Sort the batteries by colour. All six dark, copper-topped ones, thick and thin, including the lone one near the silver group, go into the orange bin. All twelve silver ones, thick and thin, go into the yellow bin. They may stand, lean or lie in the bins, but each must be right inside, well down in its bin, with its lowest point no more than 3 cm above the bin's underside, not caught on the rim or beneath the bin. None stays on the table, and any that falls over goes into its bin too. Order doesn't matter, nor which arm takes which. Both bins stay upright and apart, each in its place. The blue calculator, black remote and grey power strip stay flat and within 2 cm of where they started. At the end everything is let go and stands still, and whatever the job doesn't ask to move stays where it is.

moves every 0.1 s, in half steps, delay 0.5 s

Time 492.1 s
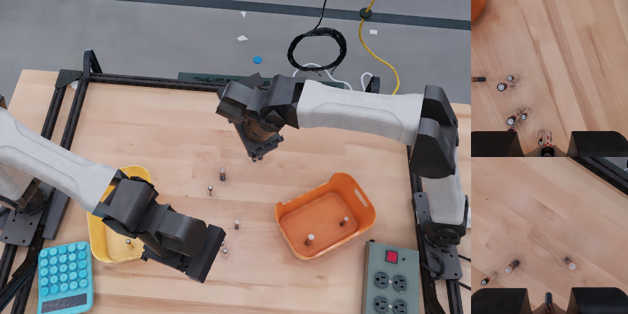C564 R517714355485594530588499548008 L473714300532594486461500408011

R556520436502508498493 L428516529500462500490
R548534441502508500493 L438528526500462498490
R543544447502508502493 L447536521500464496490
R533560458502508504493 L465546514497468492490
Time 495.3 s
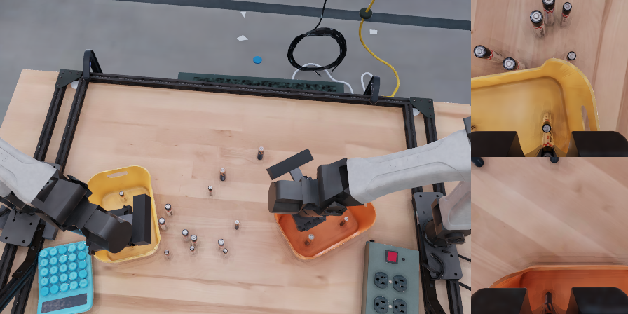C564 R543735324488595530588496547008 L441733310533594504507501400011

L502496500
L502496500
L502496498
L502496498
L502496498
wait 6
R500500500500500500531 L498500502500500500528
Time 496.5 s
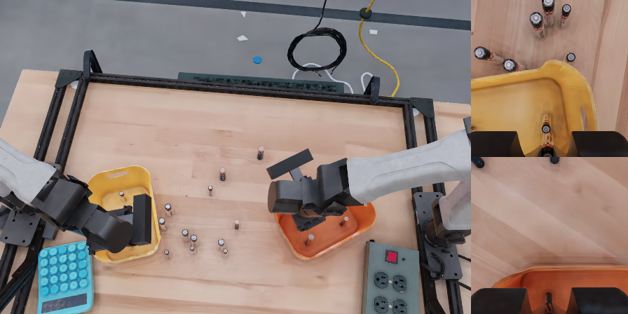C564 R542735324488595530588496547008 L442733310533594503508501400011

R500498500500500500531 L498498502500500500528
R500466500500500500527 L504480506498494504525
R500434500500500500505 L509464511499488508500
R495408508 L519460517497482510500
R485388517 L521468523495480512500
R487390521 L512486525497482518500
R489420545 L508498528497484522500
R488448565 L510502527497486522500
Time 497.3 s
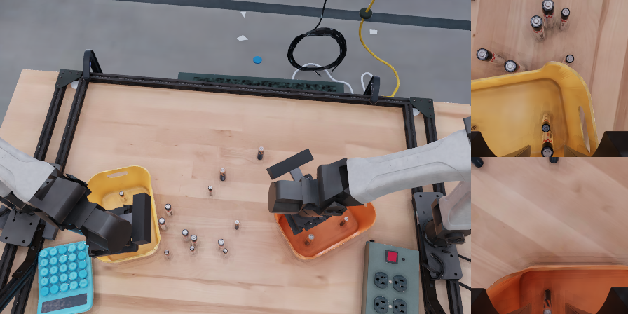C564 R543735324489595530588495547039 L443730310534594503508501400039

R481466579 L518500529495484520500
R484480555500496496500 L509502519497490516500
R477490552498492498500 L511506517497492516500
R474492556498492498500 L513508519495490516500
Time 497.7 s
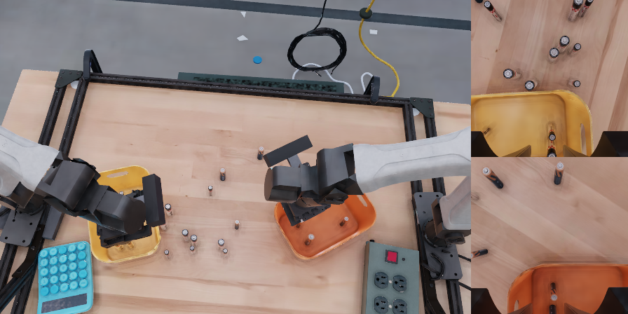C564 R539722326487594530589497546038 L449723313533594505519498402039

R462492569496492500500 L522508527495486518500
R468490560498494502500 L515508521495490514500
R468494558498492502500 L515508519495492514500
R464500558498492502500 L515510519495492514500
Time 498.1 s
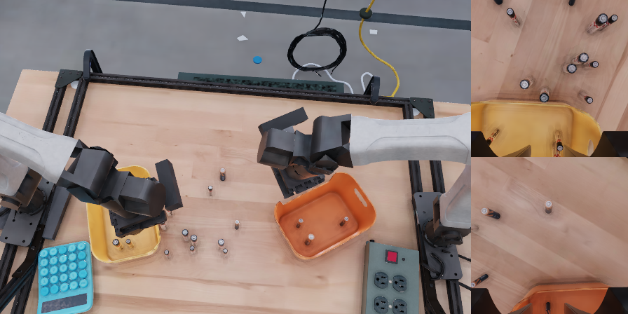C564 R536717338488594532590496543038 L454721317527596506529498404039

R454504571498492502500 L524512527495488516500
R466502558498494504500 L517514521495490514500
R468510560498494504500 L515516519495490514500
R466516558498492504500 L515518517495488516500
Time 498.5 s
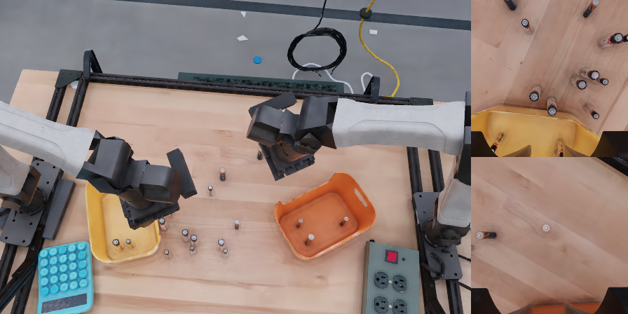C564 R532718348490594531590495543038 L458721321522597507537498407039

R456524563498492506500 L519518521495486516500
R463520552500494506500 L515518517495488514500
R474522536500494506500 L507520512495490512500
R479522519500494506500 L500520506495490512500
